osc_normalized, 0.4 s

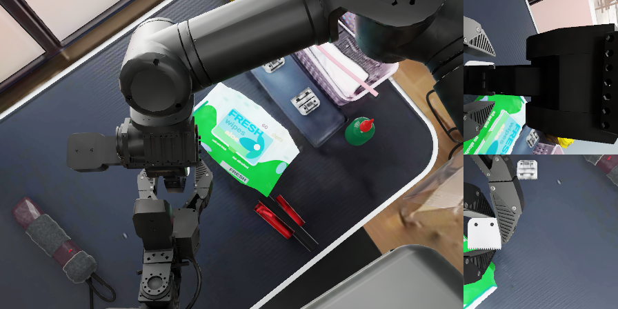R 360 40 125, 0 0 -100, 86 -50 0, 43. L 361 40 132, 71 -41 -58, -50 -86 0, 62. Camera 196 35 960, 15 -10 -98, -54 -84 0

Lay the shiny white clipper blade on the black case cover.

[0.105, -0.067, 0.004, 0.000, 0.000, 0.000, 0.33, -0.222, 0.135, -0.005, 0.000, 0.000, 0.000, -0.16]
